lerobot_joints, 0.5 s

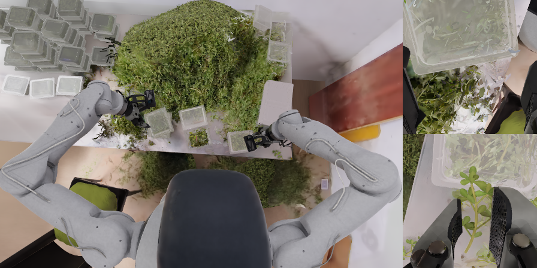R joints 35 -48 -65 -97 -49 -42 -3, 366 -233 106, -12 33 -94, 94 35 1, 21. L joints -14 -27 21 -89 1 -49 -50, 415 273 203, -2 -44 -90, -94 -30 17, 74. Camera 181 9 1135, 19 2 -98, 7 -100 -1
{"right_j1.pos": 35.1, "right_j2.pos": -48.0, "right_j3.pos": -64.9, "right_j4.pos": -97.2, "right_j5.pos": -48.6, "right_j6.pos": -41.9, "right_j7.pos": -3.2, "right_grip.pos": 17, "left_j1.pos": -13.8, "left_j2.pos": -26.5, "left_j3.pos": 20.6, "left_j4.pos": -89.4, "left_j5.pos": 1.3, "left_j6.pos": -48.9, "left_j7.pos": -49.6, "left_grip.pos": 61}

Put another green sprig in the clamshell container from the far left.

{"right_j1.pos": 33.0, "right_j2.pos": -56.7, "right_j3.pos": -60.7, "right_j4.pos": -101.7, "right_j5.pos": -26.7, "right_j6.pos": -32.2, "right_j7.pos": 11.5, "right_grip.pos": 13, "left_j1.pos": -13.8, "left_j2.pos": -26.6, "left_j3.pos": 20.6, "left_j4.pos": -89.4, "left_j5.pos": 1.3, "left_j6.pos": -48.9, "left_j7.pos": -49.6, "left_grip.pos": 62}
